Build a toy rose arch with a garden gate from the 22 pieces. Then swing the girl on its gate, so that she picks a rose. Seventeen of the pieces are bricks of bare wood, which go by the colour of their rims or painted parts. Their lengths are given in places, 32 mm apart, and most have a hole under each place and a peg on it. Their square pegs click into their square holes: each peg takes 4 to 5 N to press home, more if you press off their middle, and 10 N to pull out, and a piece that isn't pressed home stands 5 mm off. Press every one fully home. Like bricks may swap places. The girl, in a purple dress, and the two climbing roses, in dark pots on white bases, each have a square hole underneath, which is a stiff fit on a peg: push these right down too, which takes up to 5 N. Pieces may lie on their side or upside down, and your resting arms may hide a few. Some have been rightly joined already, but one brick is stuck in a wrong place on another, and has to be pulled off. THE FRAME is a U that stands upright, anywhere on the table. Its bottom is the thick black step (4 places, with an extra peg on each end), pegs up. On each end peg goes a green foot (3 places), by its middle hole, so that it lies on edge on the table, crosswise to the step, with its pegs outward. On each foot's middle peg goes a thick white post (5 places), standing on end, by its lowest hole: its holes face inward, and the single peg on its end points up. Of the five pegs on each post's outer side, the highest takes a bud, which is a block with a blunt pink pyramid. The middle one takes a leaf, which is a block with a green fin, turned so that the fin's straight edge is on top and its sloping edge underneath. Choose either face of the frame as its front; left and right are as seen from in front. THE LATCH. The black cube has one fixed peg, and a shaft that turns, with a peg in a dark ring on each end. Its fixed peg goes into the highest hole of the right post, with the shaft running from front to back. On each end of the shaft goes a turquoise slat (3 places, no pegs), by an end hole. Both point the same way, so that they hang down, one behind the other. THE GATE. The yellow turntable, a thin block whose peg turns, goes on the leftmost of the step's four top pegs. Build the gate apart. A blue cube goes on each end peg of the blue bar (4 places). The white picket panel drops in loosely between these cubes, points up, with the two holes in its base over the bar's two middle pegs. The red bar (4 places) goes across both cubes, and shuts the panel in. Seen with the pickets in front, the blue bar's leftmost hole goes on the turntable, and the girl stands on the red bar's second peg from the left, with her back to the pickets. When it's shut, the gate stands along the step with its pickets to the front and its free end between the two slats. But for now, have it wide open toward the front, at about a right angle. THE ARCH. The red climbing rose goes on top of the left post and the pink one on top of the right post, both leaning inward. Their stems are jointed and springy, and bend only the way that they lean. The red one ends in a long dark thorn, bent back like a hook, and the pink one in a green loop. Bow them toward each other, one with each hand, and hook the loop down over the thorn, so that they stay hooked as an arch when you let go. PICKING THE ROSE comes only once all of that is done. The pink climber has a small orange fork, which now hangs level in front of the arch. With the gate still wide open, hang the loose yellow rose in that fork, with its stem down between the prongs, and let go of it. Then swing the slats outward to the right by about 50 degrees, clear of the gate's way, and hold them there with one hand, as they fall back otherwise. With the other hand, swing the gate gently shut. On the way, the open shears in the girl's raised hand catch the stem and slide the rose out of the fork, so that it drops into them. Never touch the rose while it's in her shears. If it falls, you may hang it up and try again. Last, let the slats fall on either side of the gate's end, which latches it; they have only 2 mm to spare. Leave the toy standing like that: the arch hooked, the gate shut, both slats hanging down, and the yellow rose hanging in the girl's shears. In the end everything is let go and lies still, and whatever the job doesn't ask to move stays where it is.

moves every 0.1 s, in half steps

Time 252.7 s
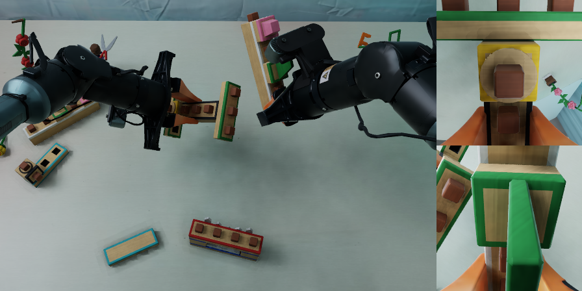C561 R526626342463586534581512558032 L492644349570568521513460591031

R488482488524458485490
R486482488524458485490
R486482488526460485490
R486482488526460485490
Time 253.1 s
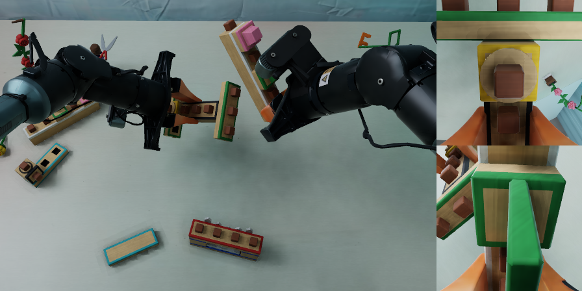C561 R524623339461585536565497576032 L492644349570568521513460591031

R486482488526460485490
R486482490526460485490
R486484490526460485490
R486484490526460485490
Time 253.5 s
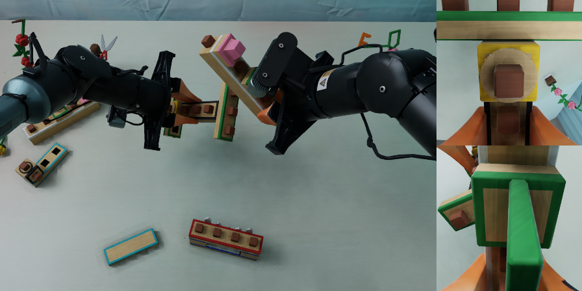C561 R522621337459583538545481587032 L492644349570568521513460591031

R484486491526460485490
R484486491526460485490
R482488489526462485490
R477494494522466488490
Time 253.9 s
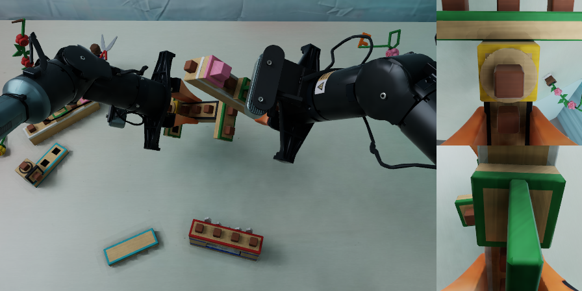C561 R519620335457581540522466592031 L492644349570568521513460591031

R475498499519472490490
R480502502515480493490
R483508505509490496490
R485512507
